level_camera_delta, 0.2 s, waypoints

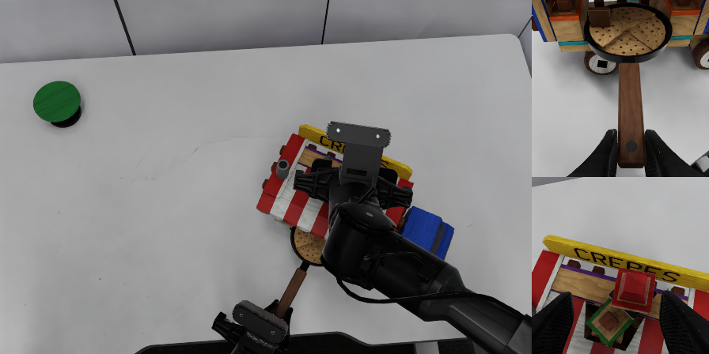R 115 691 317, 11 71 70, 99 1 -17, 56. L 21 844 150, 40 56 73, 88 0 -48, 17. Camera 940, 0 92 40, 100 0 0

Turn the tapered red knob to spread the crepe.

R500500500500500500501 L482494485501496499483
